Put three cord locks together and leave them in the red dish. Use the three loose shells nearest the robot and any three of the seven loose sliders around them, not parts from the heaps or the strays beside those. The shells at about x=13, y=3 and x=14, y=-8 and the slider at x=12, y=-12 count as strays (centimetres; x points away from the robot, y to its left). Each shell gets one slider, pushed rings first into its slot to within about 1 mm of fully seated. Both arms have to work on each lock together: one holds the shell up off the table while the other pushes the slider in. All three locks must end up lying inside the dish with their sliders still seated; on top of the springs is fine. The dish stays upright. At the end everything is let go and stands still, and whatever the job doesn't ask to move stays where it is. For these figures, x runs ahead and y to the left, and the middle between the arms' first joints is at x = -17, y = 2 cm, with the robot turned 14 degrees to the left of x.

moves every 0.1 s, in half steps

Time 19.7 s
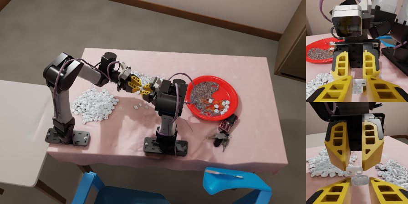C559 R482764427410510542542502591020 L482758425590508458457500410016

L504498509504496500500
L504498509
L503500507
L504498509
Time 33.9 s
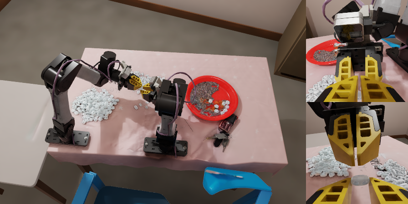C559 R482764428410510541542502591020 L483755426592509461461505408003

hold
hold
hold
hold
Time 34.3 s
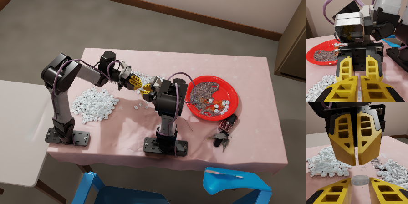C559 R482764428410510542542502591020 L483755426592509461461505408003

R516504502500508496500 L495504502495498504500
R533508505500516489500 L489506505492496508500
R581518514495532469500 L486518504474484536520
R620528523489544450500 L484528503460472557520
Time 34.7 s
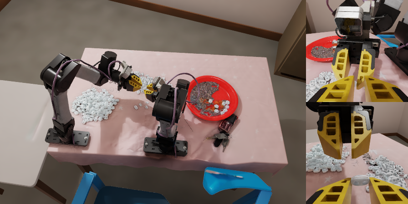C559 R489764430415515551551495586020 L483756425592513463463496407017

R648540524476544432500 L491540500451458587510
R659560508461538421500 L498564490444452610500
R668570498445522415500 L504590480447448631500
R665572488434504416500 L499606472451446645500
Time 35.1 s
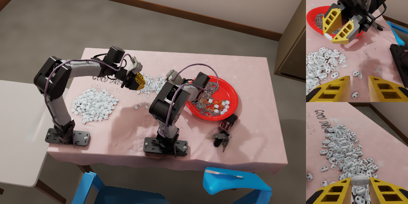C559 R517767439442548566566479573020 L487757426585546475488469406022

R650576477424478427500 L487618471466444655500
R641576468417462436500 L475632474478446663500
R626574463422452452500 L462648473497450666500
R606570457428448466500 L447650475514458664500
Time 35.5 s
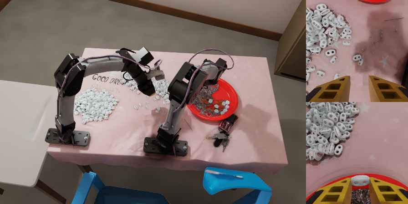C559 R543777444458582539549484586020 L496769421543589483528469409022

R560552447444460483500 L434640484521468635500
R524530446458472495500 L422626493522476608500
R494508448472484501500 L416592503516482574500
R492496462480490504500 L429562512511486550500
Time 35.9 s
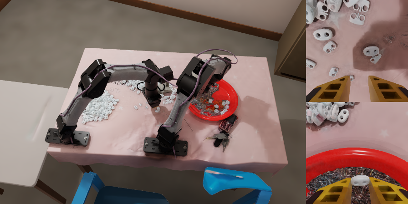C559 R549783440460590519536496593020 L493786418502600493543493410022

R492496473487494506500 L448534512509492529500
R493496479489496505500 L461524506505494522500
R493496479490498507500 L464524503503496521500
R491496480490500507500 L465524500500496520500
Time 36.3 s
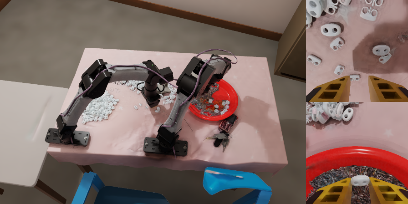C559 R549783440460590518534497594020 L492787419499600495545496411022

R493496484490500507500 L464524498500498520500
R494498487492500506500 L464524498499498518500
R496498491495500502500 L469522499499498518500
R498500495 L474518496499498513500
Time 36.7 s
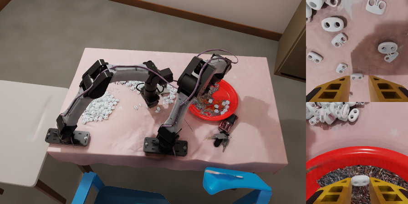C559 R548783438458590514534501594020 L490788420495600496546499411022

R497500497 L479514498498498510500
L488506499
L496500500
hold
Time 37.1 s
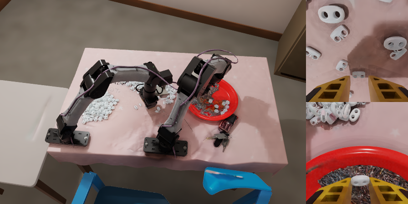C559 R548783437458590513534502594020 L488790419490599495546500411022

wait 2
R498502501 L500502500
R497506503 L500504500
R497514508 L502512499
R496522511 L502516499
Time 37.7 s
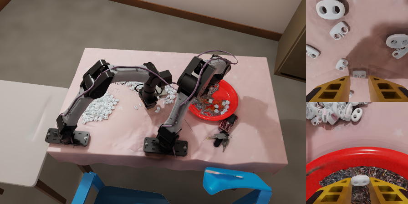C559 R548784437458590513534503594020 L487791419489599495546500411022

R497526512 L504516500
R495528513 L508512503
R495526513 L512506503
R494524511 L512504503
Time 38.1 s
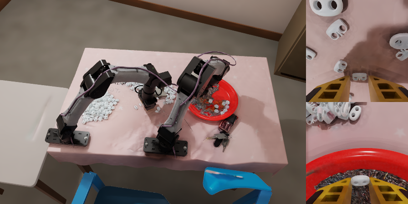C559 R547786437459590514535502594020 L486792418489599495546500411022

R498520510 L511504504
R497516508 L510502502
R497512508 L505502502
R496512506
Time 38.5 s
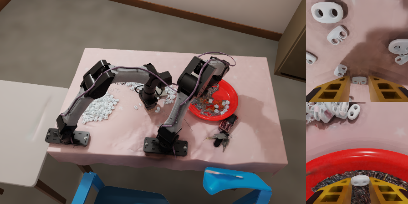C559 R547787438459590514535501594020 L487793419490599495546500411022

R496512506
R496512506
R498510505
R497506503
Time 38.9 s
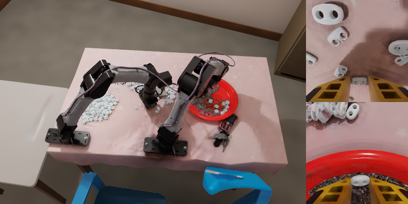C559 R547788438459590514535502594020 L487793419491599495546500411022

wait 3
L502500499
hold
L502502499
L502504499
L502506499
L502508499
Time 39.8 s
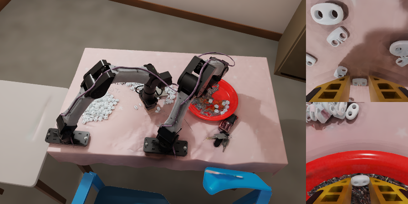C559 R547789438459590514535502594020 L487793419490599495546500411022

L502508499
L502508499
L502508499
L502508499
L502508499502502499489
L502508499502502499489
L502508499500502500494
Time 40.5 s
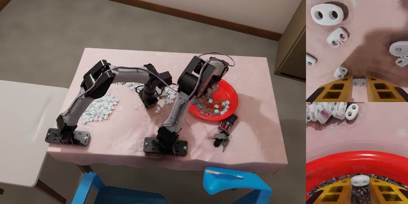C559 R547789438459590514535502594020 L487793419490599495546500411016

L501508497500502500495
L501506497500500500495
L499506498500502500495
L501506497500500500505
L499506498
R502496499500500500514 L501502497
R504492498500500500509 L499500498
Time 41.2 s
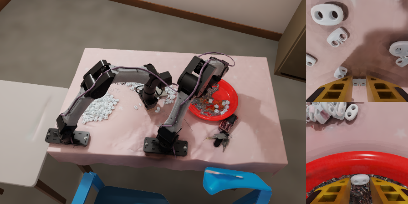C559 R547789439458590514535502594024 L487793419490599495546500411016

R497472493497496499505 L499478498
R488450488496490495500 L497458499498500496500
R443432475492472486500 L488424516490496472500
R405418468489456476500 L474390531483492448500
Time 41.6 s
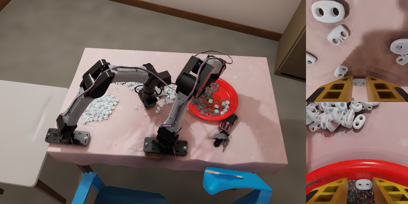C559 R544786438458590511532503595030 L487793419491599494547499412016

R366428455488444468500 L457368556480490410500
R350450440484440463500 L463356578485492378500
R354476432484442459500 L474368584502504357500
R362488437489446457500 L488380586519516347500
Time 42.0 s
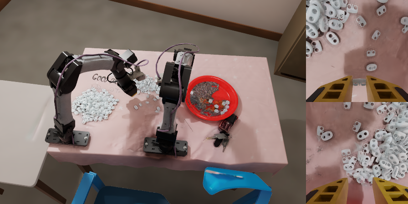C559 R512777431474596494490504599030 L469779431541590484551463422016

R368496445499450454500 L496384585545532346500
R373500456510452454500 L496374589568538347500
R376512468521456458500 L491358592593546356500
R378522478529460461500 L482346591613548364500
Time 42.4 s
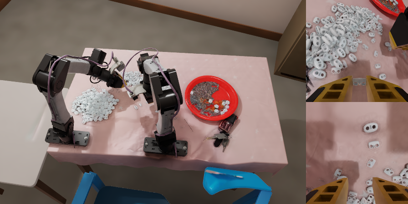C559 R489778422493599489459508591030 L463775442583555494525452416016

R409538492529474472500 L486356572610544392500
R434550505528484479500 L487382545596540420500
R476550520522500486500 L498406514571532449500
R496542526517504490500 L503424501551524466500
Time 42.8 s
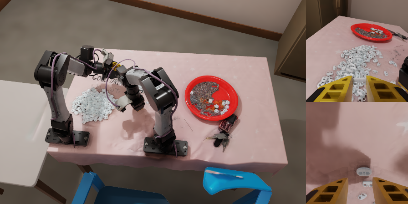C559 R474787417506600497445506583030 L460762453599516497499486401016

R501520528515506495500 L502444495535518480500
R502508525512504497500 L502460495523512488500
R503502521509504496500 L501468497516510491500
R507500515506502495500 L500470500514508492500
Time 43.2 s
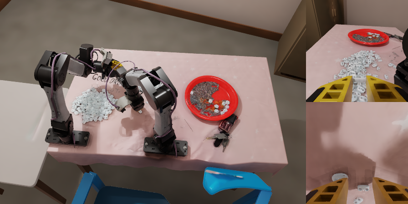C559 R474789419506600501446503584030 L460758452599511493494494400016

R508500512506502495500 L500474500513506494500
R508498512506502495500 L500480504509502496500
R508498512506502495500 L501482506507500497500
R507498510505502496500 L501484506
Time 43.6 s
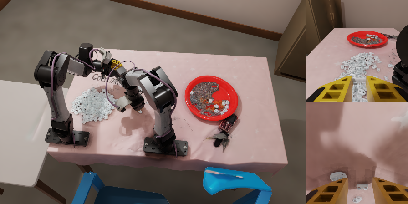C559 R474789419507600502446502584030 L460757452599509491492498400016

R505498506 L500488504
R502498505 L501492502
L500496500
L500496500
